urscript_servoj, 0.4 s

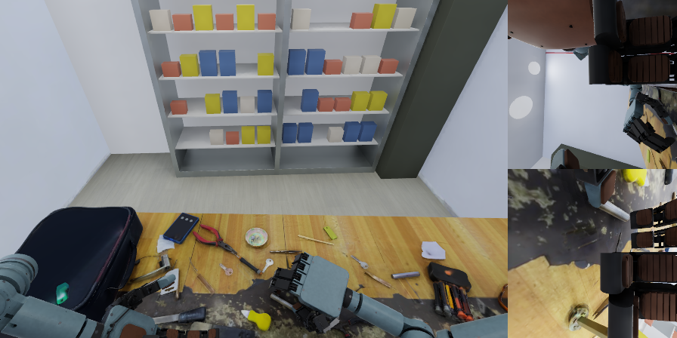R joints 141 -63 -32 84 71 59 149, 349 -86 26, 20 20 -96, -73 -62 -28, 42, tips -75 -74 108, -80 -125 116, -58 -138 114, -14 -81 61, 5 -92 52. L joints -122 -37 -38 123 -84 -61 33, 249 131 190, 22 -76 61, -40 -64 -65, 147, tips -82 47 121, -117 209 88, -92 223 82, -12 82 61, 8 92 53. Torso joints 138. Base. Camera 56 2 666, 79 0 -61, -1 -100 0
servoj([2.4641, -1.1003, -0.5622, 1.4581, 1.2477, 1.0376, 2.5922]) # right
rq_move(181) # right
set_thumb([-0.075, -0.074, 0.108]) # right
set_index([-0.080, -0.125, 0.116]) # right
set_middle([-0.058, -0.138, 0.114]) # right
set_ring([-0.014, -0.081, 0.061]) # right
set_little([0.005, -0.092, 0.052]) # right
servoj([-2.1302, -0.6512, -0.6546, 2.1465, -1.4720, -1.0652, 0.5832]) # left
rq_move(1) # left
set_thumb([-0.082, 0.047, 0.121]) # left
set_index([-0.117, 0.209, 0.088]) # left
set_middle([-0.092, 0.223, 0.082]) # left
set_ring([-0.012, 0.082, 0.061]) # left
set_little([0.008, 0.092, 0.053]) # left
set_torso([0.138])
set_base([0.000, 0.000, 0.0000])

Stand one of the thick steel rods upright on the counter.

servoj([2.4758, -1.0805, -0.5490, 1.5118, 1.2563, 1.0027, 2.5658]) # right
rq_move(177) # right
set_thumb([-0.074, -0.074, 0.108]) # right
set_index([-0.081, -0.125, 0.116]) # right
set_middle([-0.092, 0.222, 0.082]) # left
set_base([0.000, 0.000, 0.0003])
